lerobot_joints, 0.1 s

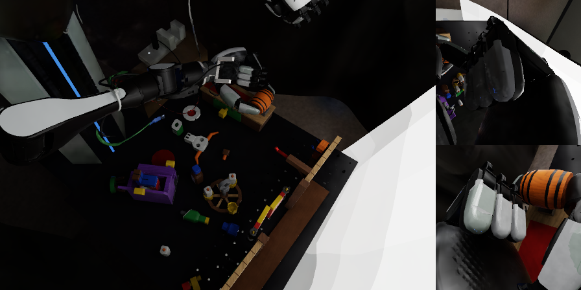R joints -27 -112 74 -131 -22 -33, 454 201 87, 78 0 -63, 0 -100 0, 49, tips 38 108 71, 39 35 77, 24 75 5, 40 72 -8, 55 71 -20. L joints -34 -43 51 37 76 57, 413 306 237, -20 -3 -98, 98 -8 -20, 0, tips 20 -84 76, 18 -57 77, 14 -73 18, 31 -74 7, 48 -74 -3. Camera 628 -214 665, -28 38 -88, 80 59 0
{"right_j1.pos": -26.9, "right_j2.pos": -111.9, "right_j3.pos": 74.4, "right_j4.pos": -131.3, "right_j5.pos": -21.8, "right_j6.pos": -33.1, "right_grip.pos": 51, "right_thumb_x.pos": 37.5, "right_thumb_y.pos": 108.2, "right_thumb_z.pos": 71.4, "right_index_x.pos": 39.3, "right_index_y.pos": 35.3, "right_index_z.pos": 77.5, "right_middle_x.pos": 24.1, "right_middle_y.pos": 74.7, "right_middle_z.pos": 5.4, "right_ring_x.pos": 39.9, "right_ring_y.pos": 72.1, "right_ring_z.pos": -7.8, "right_little_x.pos": 55.2, "right_little_y.pos": 70.5, "right_little_z.pos": -19.6, "left_j1.pos": -33.6, "left_j2.pos": -43.1, "left_j3.pos": 50.8, "left_j4.pos": 36.5, "left_j5.pos": 75.7, "left_j6.pos": 57.2, "left_grip.pos": 0, "left_thumb_x.pos": 19.6, "left_thumb_y.pos": -84.3, "left_thumb_z.pos": 76.0, "left_index_x.pos": 17.6, "left_index_y.pos": -57.5, "left_index_z.pos": 77.2, "left_middle_x.pos": 14.3, "left_middle_y.pos": -73.2, "left_middle_z.pos": 17.8, "left_ring_x.pos": 30.9, "left_ring_y.pos": -73.5, "left_ring_z.pos": 7.4, "left_little_x.pos": 47.8, "left_little_y.pos": -73.6, "left_little_z.pos": -2.8}

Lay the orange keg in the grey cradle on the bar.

{"right_j1.pos": -27.3, "right_j2.pos": -112.2, "right_j3.pos": 74.9, "right_j4.pos": -132.1, "right_j5.pos": -21.9, "right_j6.pos": -32.5, "right_grip.pos": 0, "right_thumb_x.pos": 37.6, "right_thumb_y.pos": 108.2, "right_thumb_z.pos": 71.4, "right_index_x.pos": 39.3, "right_index_y.pos": 35.3, "right_index_z.pos": 77.5, "right_middle_x.pos": 24.1, "right_middle_y.pos": 74.7, "right_middle_z.pos": 5.4, "right_ring_x.pos": 39.9, "right_ring_y.pos": 72.1, "right_ring_z.pos": -7.8, "right_little_x.pos": 55.2, "right_little_y.pos": 70.5, "right_little_z.pos": -19.6, "left_j1.pos": -33.6, "left_j2.pos": -43.1, "left_j3.pos": 50.8, "left_j4.pos": 36.5, "left_j5.pos": 75.7, "left_j6.pos": 57.2, "left_grip.pos": 0, "left_thumb_x.pos": 19.7, "left_thumb_y.pos": -84.2, "left_thumb_z.pos": 76.0, "left_index_x.pos": 17.6, "left_index_y.pos": -57.4, "left_index_z.pos": 77.2, "left_middle_x.pos": 14.2, "left_middle_y.pos": -73.2, "left_middle_z.pos": 17.7, "left_ring_x.pos": 30.9, "left_ring_y.pos": -73.5, "left_ring_z.pos": 7.4, "left_little_x.pos": 47.8, "left_little_y.pos": -73.6, "left_little_z.pos": -2.9}
